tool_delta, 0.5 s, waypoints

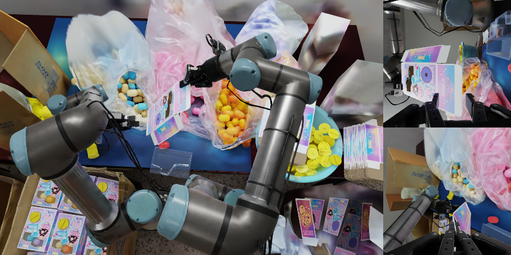R -29 800 486, -76 64 -1, 64 76 0, 2. L -235 1024 445, 99 -11 1, 11 99 0, 50. Camera 1209, 0 93 38, 100 0 0

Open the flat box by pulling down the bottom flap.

R500500500500500500499 L501511534502501500499
